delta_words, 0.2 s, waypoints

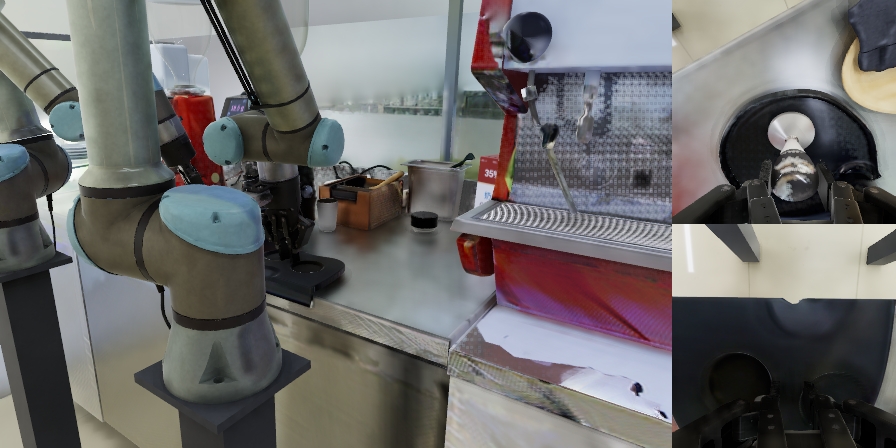R -95 342 922, 8 99 9, -81 1 59, 23. L -319 281 1138, 35 92 18, -46 0 89, 43. Camera 370, 0 28 96, 100 0 0

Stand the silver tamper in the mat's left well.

R down 3 close 23 L close 40
